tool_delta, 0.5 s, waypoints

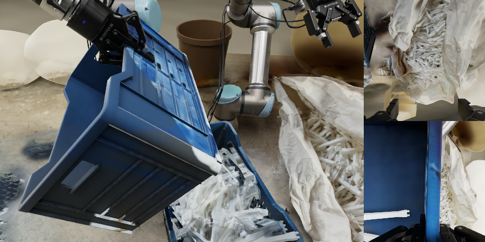R -79 252 490, 71 70 11, 69 -72 11, 14. L 429 261 611, 37 64 -67, 92 -15 37, 88. Camera 850, 0 66 75, 100 0 0

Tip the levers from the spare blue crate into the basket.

R533665546450503465486 L500500500
